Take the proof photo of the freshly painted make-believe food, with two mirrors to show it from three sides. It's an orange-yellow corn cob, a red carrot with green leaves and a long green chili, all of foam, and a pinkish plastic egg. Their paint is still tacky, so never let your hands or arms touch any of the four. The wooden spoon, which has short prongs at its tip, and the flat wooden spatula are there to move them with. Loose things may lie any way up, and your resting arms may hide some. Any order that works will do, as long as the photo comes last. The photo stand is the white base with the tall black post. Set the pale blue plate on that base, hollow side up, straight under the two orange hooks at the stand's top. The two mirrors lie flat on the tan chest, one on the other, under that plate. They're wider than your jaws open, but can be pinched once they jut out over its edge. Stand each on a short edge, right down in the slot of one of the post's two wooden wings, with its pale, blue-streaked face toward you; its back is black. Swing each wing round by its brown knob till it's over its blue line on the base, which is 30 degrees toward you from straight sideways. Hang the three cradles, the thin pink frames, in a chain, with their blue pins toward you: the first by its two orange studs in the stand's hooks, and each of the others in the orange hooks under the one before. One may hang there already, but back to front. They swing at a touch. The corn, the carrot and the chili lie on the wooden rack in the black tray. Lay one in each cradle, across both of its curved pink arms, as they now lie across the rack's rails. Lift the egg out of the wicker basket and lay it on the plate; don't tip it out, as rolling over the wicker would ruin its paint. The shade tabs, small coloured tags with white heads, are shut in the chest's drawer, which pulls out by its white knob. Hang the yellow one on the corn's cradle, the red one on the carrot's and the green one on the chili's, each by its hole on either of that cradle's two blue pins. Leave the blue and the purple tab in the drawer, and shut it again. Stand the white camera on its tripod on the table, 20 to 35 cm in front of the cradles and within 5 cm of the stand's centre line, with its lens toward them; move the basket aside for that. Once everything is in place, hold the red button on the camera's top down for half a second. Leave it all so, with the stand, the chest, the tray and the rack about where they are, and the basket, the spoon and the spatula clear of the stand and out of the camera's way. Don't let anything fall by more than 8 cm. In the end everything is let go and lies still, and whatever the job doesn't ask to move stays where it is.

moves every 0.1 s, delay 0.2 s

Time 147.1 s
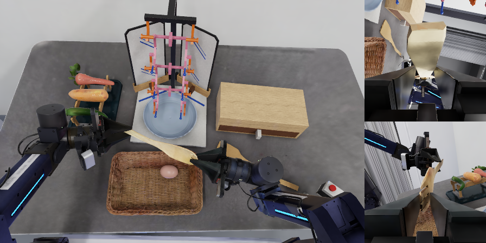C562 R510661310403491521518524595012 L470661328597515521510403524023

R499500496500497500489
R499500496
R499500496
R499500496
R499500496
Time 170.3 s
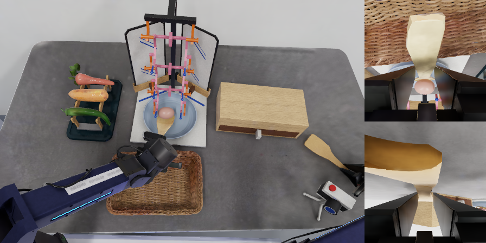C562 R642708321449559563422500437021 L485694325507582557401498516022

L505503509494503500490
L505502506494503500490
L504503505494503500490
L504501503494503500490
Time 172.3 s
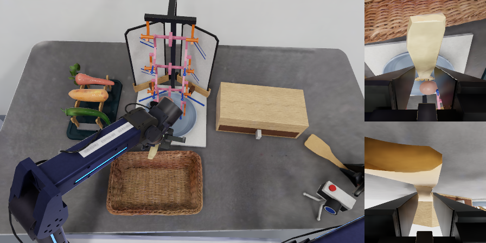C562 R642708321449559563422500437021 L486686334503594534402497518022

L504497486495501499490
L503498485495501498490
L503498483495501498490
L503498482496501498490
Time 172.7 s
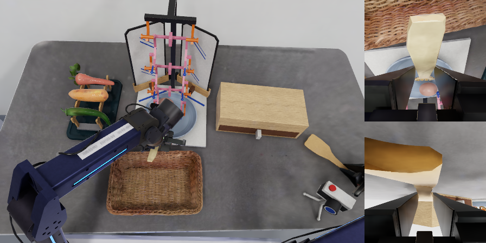C562 R642708321449559563422500437021 L486685331502595532402496518022

L502500481496501499490
L502500482496501499490
L502500483496501499490
L502501488496501499490
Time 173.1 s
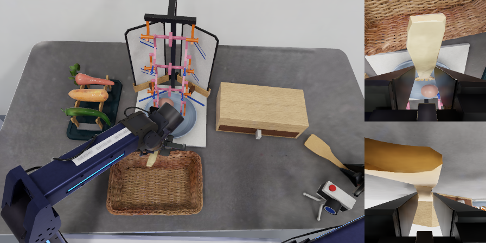C562 R642708321449559563422500437021 L486683327503595531402497518022

L502502492496501499490
L502503494497501499490
L503503494497501499490
L503503495497501499490
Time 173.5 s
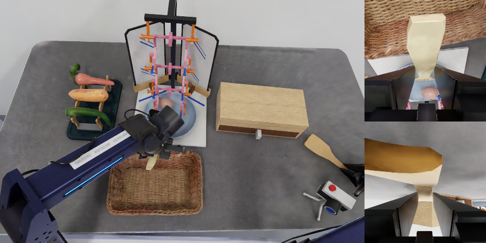C562 R642708321449559563422500437021 L486683325503595530402497518022

L503503495497501499490
L502502496
L501501497
hold
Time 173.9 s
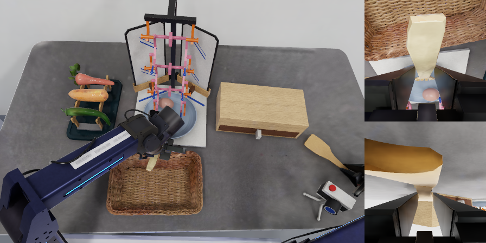C562 R642708321449559563422500437021 L486683324503596529402498519022

hold
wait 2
R500506500 L499498489502500499490
R500512500 L498497478504500499490
R500513500 L498494471506500499490
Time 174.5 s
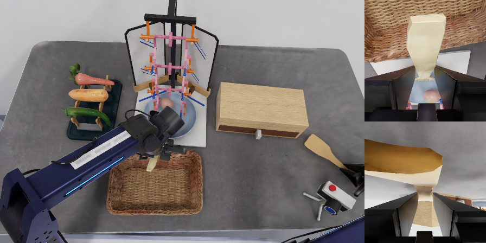C562 R642708320449559563422500437021 L487684323504596528402498519022

R501511500 L497493473508498498490
R501509501 L496492472510498498490
R501510501 L496491470512498498490
R501506501 L496489463515498497490
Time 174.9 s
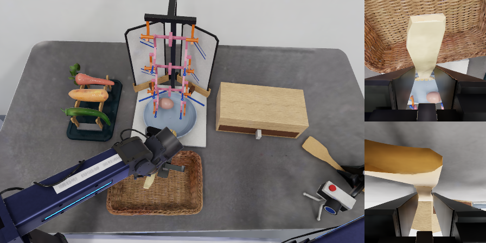C562 R641713320449559562422500437021 L486682309506594534402499520022

R501502501 L495488457517497496490
L479488464512494493490
L463488474507492490490
L444491493501490489490
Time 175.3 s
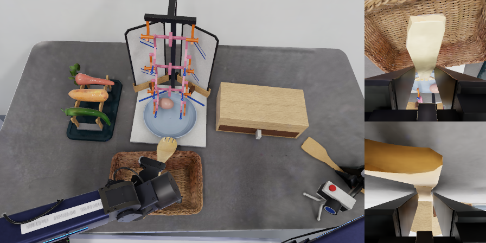C562 R641714320449559563422500437021 L484679294511588547402500522022

L435495505497490488490
L430499511498492492490
L433500510501496495490
L434501508507499502490
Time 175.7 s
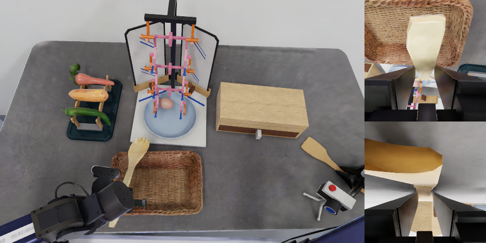C562 R642714321449559563422500437021 L459676293518585550402518504022

L434501507511501508490
L439504504512503514490
L444506503512505516490
L463514506511507513490
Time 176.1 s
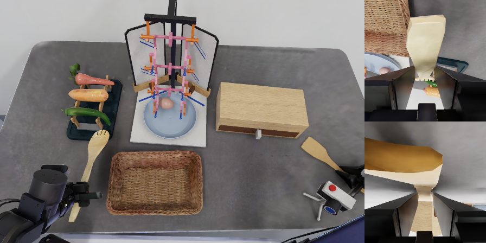C562 R642714321449559563422500437021 L435677295510581557401514498022

L480520511511508510490
L495520514509507505490
L499516514509504503490
L501507511507502501490
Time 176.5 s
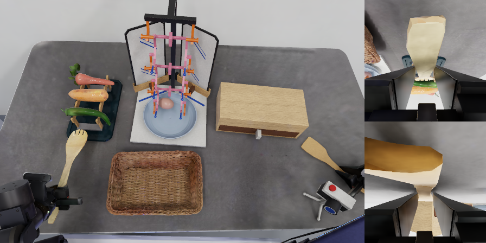C562 R642714321449559563422500437021 L422685297501577564400501500022

L501499507505502501490
L500494505504501500490
L500495504503501500490
L501496504503501500490
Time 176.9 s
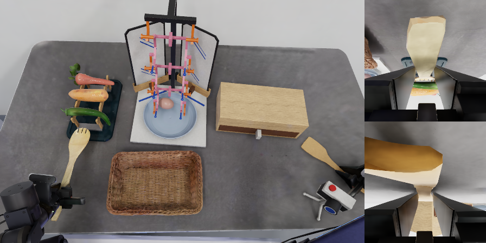C562 R642714321449559563422500437021 L421689299501574567400499502022

L501496503503501500490
L501496503
L501498501
hold
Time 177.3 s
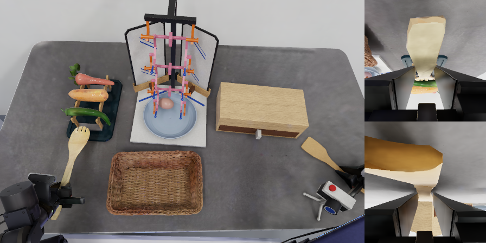C562 R642714321449559563422500437021 L421688299501573568400500503022

hold
hold
hold
R500500499500500500520
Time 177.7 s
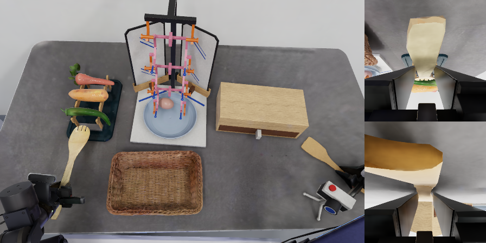C562 R642714321449559563422500437021 L422688300502572569400499503022

R500500499500500500520
R500500500500500500516
hold
hold
hold
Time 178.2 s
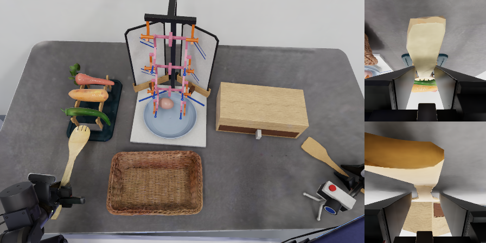C562 R642714320449560562422500437039 L422688300502572569400499503022

hold
R500489500 L499506501501500500490
R500477500 L499512502503500500490
R493466504497500500500 L499519503505500500490
R485462507494500500500 L499523504506501500490
R465480516484500499500 L499524508507501501490
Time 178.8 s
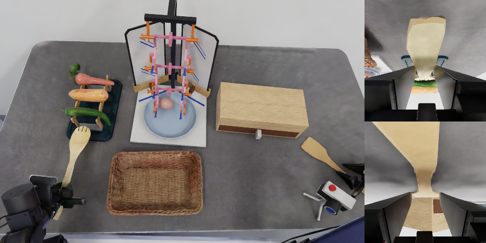C562 R641708321450560562422500437039 L421693300502570571400500503022

R450499522477501497500 L499523511507501501490
R443510525474506493500 L499514520506500501490
R446509525476511489500 L499506527505499500490
R448505524482518486500 L498499532505499501490
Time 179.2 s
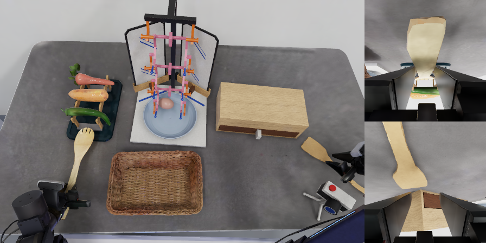C562 R626703327451573547424489436039 L422702302503566575400500504022

R447502524486522485500 L497497533505498501490
R448496522495527485500 L497497531505498501490
R447491521502531486500 L497497530504498501490
R448484518512534491500 L497492524504498501490
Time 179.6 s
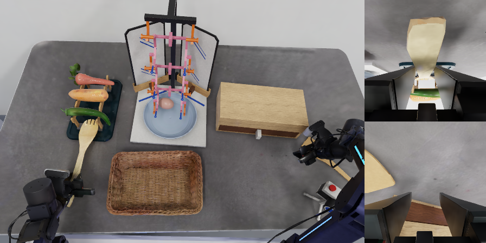C562 R603706334471590533412489453039 L423704312504564576400500505022

R448479516519536496500 L497489517504498501490
R458481517521533501500 L497489508503498501490
R465485519522529505500 L497491503502499501490
R483497520516519504500 L498491500
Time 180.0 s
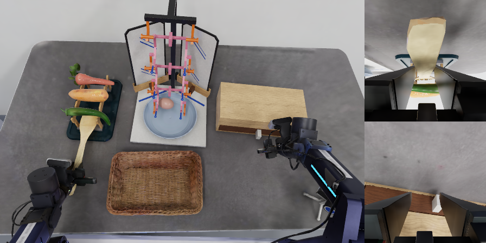C562 R578701338498586550400503491039 L423702320504561579400500505022

R496503522510510502500 L498492500501499500490
R503502517506505500500 L498491500
R502497510505502500500 L498490500
R501493508505501500500 L498487500501499500490
